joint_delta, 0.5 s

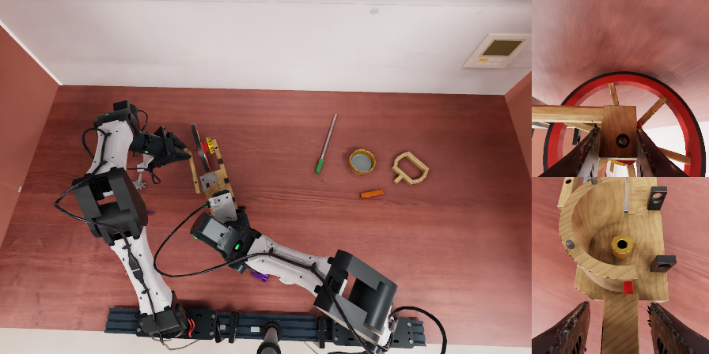R joints 63 113 72 -17 27 35, 273 139 86, 60 24 -76, 37 -93 0, 44. L joints 17 135 111 -69 41 -94, 463 280 84, 17 -64 -75, 93 35 -8, 25. Camera 47 17 934, 38 2 -93, 4 -100 -1

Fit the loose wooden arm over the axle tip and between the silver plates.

R499500500504501500456 L497496496508496489475
